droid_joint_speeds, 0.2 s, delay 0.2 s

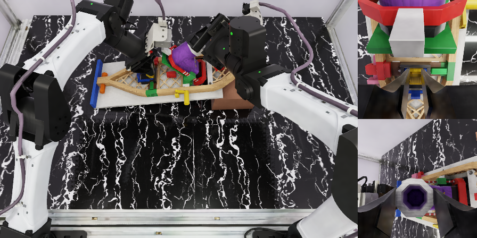R joints 23 101 68 13 1 50, 475 -72 199, 87 35 -34, 0 -70 -71, 53. L joints -19 139 129 -62 41 65, 472 59 93, 1 -69 -72, -100 0 -1, 16. Camera -10 -11 724, 45 -1 -89, 0 -100 1

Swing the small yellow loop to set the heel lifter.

[0.00, 0.00, 0.00, 0.00, 0.00, 0.00, 0.53, 0.00, -0.02, -0.04, 0.01, 0.00, 0.00, 0.85]
